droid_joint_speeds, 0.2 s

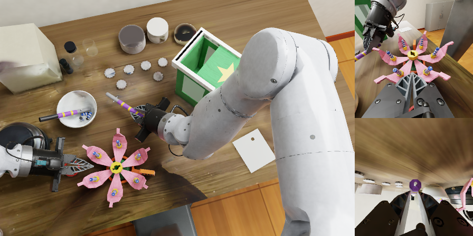R joints -2 -76 -69 -99 -73 40 26, 416 -11 56, 61 54 -58, -66 75 0, 12. L joints 17 -38 40 -76 -43 -41 -42, 292 149 53, -21 -79 -57, -95 31 -8, 0. Camera 142 -34 870, 26 -11 -96, -27 -96 4

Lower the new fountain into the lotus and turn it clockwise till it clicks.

[0.54, 0.21, 0.27, -0.61, 0.38, -0.66, -0.01, 1.00, -0.15, 0.21, 0.02, -0.44, 0.65, 0.30, 0.53, 1.00]
